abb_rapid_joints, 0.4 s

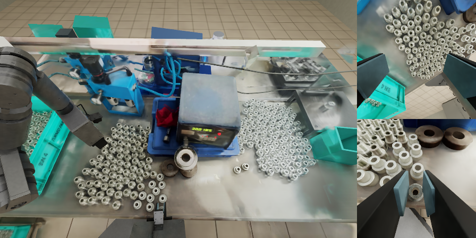R joints 123 -109 3 55 0 -44 -130, 383 96 40, 49 49 -72, 72 -70 1, 19. L joints -121 -89 106 -110 -16 138 -25, 388 400 192, 0 -3 -100, -1 -100 3, 82. Camera 416 55 642, 40 35 -85, 67 -74 1
T_ROB_R: MoveAbsJ [123.5,-109.1,3.2,54.8,-0.2,-44.5,-129.8], vmax, fine, tool0;
T_ROB_R: g_MoveTo 18.7;
T_ROB_L: MoveAbsJ [-120.9,-89.3,106.0,-109.6,-15.7,138.1,-24.7], vmax, fine, tool0;
T_ROB_L: g_MoveTo 82.0;

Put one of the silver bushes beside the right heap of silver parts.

T_ROB_R: MoveAbsJ [124.6,-108.2,4.7,60.8,1.6,-50.6,-131.1], vmax, fine, tool0;
T_ROB_R: g_MoveTo 0.0;
